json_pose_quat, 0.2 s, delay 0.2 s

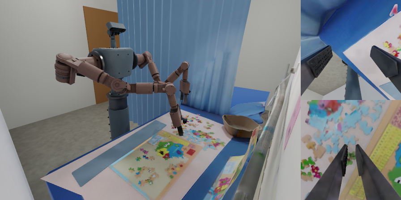R 586 -10 17, 27 10 -96, 34 -94 0, 15. L 429 413 88, 2 0 -100, 66 -75 1, 82. Camera 882 -820 557, -52 78 -34, 83 56 0
{"right": {"position": [0.586, -0.010, 0.017], "rotation": [0.027, -0.974, -0.172, -0.146], "gripper": 0.015}, "left": {"position": [0.429, 0.413, 0.088], "rotation": [0.002, 0.935, 0.353, 0.008], "gripper": 0.082}}

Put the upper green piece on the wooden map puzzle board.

{"right": {"position": [0.585, -0.010, 0.041], "rotation": [0.025, -0.974, -0.170, -0.147], "gripper": 0.011}, "left": {"rotation": [0.001, 0.935, 0.354, 0.007]}}
